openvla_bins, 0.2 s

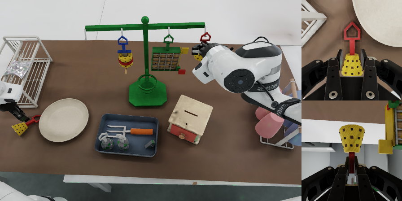R 213 -223 790, -3 -51 86, -100 4 -1, 13. L -564 72 880, 0 52 85, 74 57 -35, 38. Camera 856, 0 -52 -85

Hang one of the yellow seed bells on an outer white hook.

128 130 130 128 128 128 0 128 128 128 128 128 128 111
